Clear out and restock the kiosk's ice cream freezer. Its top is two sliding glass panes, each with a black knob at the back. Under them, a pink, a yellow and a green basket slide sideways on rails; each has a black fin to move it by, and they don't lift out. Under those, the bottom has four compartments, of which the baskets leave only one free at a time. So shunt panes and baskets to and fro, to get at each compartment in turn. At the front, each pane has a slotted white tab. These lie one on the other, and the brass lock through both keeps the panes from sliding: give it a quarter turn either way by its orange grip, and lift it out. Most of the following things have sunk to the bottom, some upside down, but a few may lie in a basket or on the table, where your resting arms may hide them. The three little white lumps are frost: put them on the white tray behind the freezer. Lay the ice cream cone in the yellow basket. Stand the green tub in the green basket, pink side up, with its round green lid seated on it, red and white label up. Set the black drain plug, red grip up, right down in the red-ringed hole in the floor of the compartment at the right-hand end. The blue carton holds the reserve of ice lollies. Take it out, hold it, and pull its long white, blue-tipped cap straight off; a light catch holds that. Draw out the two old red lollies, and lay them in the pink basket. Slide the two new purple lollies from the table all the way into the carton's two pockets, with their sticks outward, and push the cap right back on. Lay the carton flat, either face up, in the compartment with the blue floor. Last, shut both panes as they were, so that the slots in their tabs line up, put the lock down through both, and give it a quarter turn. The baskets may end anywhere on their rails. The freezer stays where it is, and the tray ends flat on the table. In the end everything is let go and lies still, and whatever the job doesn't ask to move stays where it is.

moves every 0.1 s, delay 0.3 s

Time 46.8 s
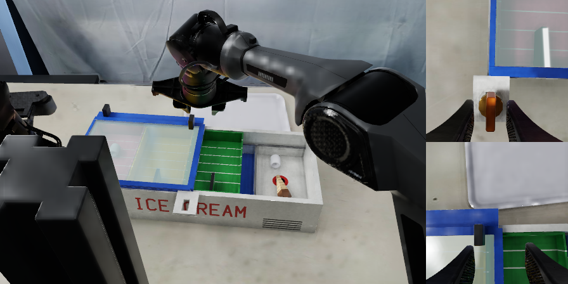C541 R496607396502588548599504490041 L432615358505596529600497493027

R546517493487500497500 L500493498
R546520493487500498500 L500494498
R544521493488500498500 L500494499
R542521493488500498500 L500494499
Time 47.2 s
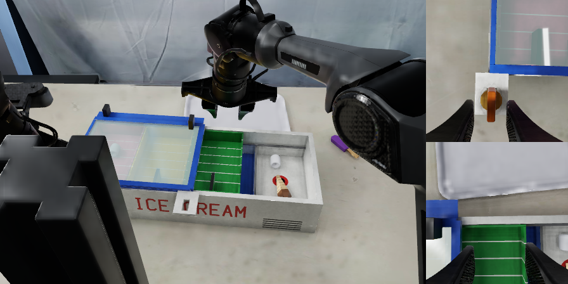C541 R509608394501593537599503490041 L432612357505596529600497493027

R531516494491501498500 L500495499
R527515494492501498500 L500497499
R525514494492501498500
R525515494492501498500
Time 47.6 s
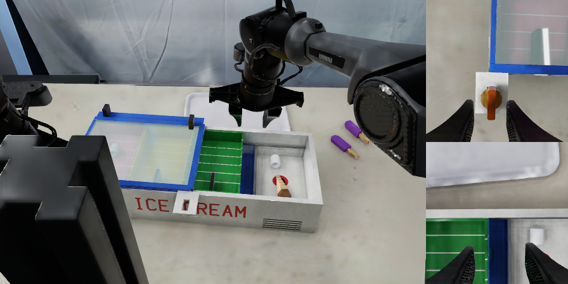C541 R520612393501596528600502491041 L432611357505596529600497493027

R524514495493501499500
R521514495493501499500
R519513495494501499500
R518512495494501498500
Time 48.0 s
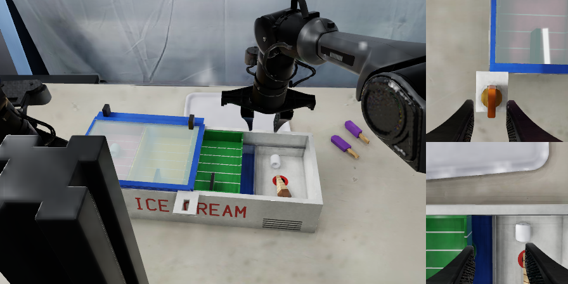C541 R525614392501597523600501491041 L432610357505596529600497492027

R518513495494501498500
R518512495494501498500
R516512495494502499500
R514511495495502499500
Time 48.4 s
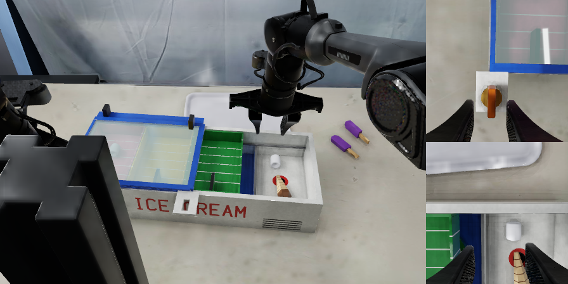C541 R528615391501598520600501491041 L432610357505596529600497492027

R512511496495501498500
R511510496496501498500
R510509496496501498500
R510509496496502499500
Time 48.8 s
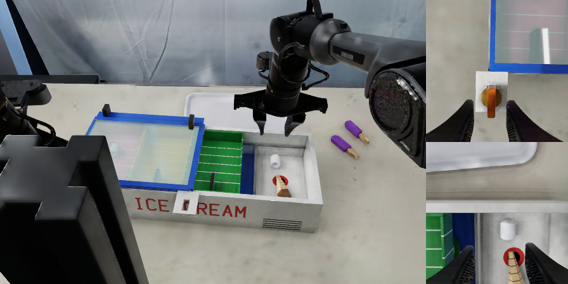C541 R530615391500598519600501491041 L432610357505596529600497492027

R508508497496501499500
R506507498497501499500
R503505499
R500503499
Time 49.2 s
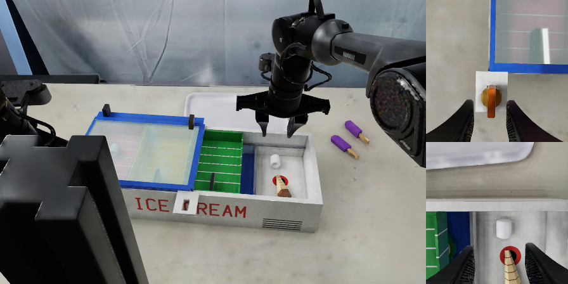C541 R531616391501598518600501491041 L432610357505596529600497492027

hold
hold
hold
hold
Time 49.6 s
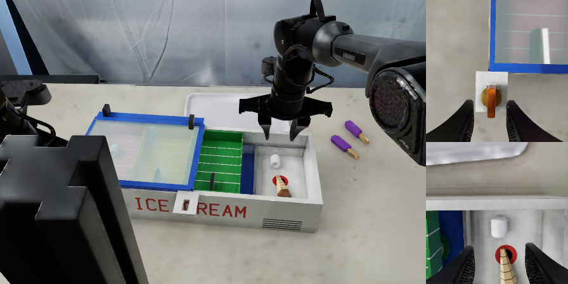C541 R532617390502599515600500490041 L432610357505596529600497492027

R500515502
R500530503500501499500
R499529504
R498530506
R498531508
R498529508503499500500
R498525507503499499500
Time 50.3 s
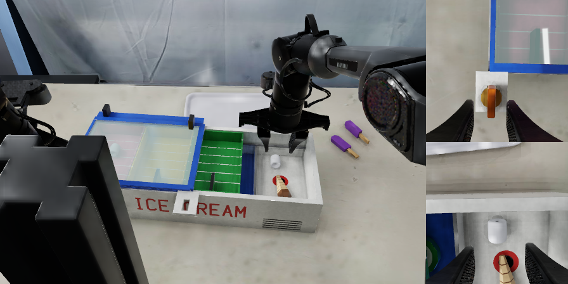C541 R533626389503599513599499489041 L432610357505596529600497492027

R498516506503499499500
R498510506503499499500
R498505505503498500500
R498502504
